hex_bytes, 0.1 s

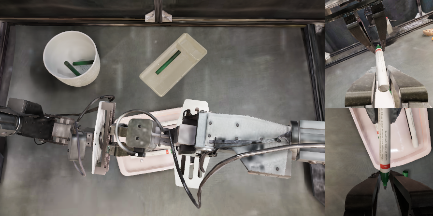R 61 573 60, -2 100 0, 14 0 99, 8. L -21 577 70, 99 -2 -17, -15 31 -94, 13. Camera 703, 1 97 25, 100 -1 0

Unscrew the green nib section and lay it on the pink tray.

7F9800802800800800FFF7FE8088007FD7FC598FFF
